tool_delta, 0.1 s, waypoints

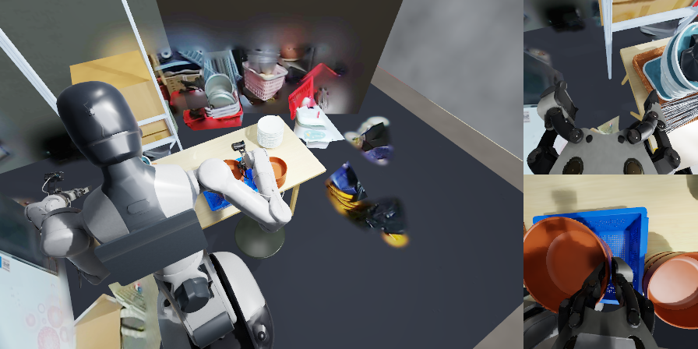R -110 1079 861, -37 81 45, 87 13 48, 10. L -909 1016 663, -18 58 80, 97 -1 22, 121. Camera 1254, 0 80 60, 100 0 0

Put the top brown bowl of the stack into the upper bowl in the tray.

R485495524501500500490
